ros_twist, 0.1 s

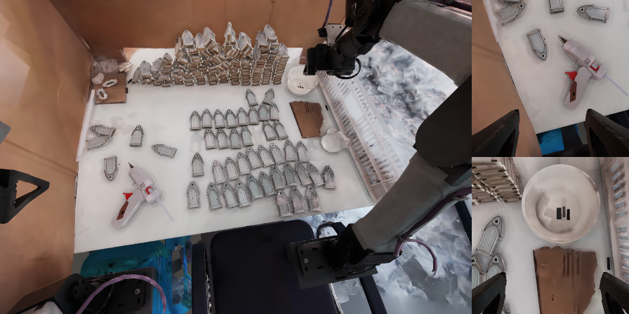R 492 -338 157, 45 -4 -89, -8 -100 0, 70. L 197 300 243, 40 -10 -91, -25 -97 0, 50. Camera 72 -1 548, 40 -12 -91, -15 -99 6

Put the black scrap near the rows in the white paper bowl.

finished: true
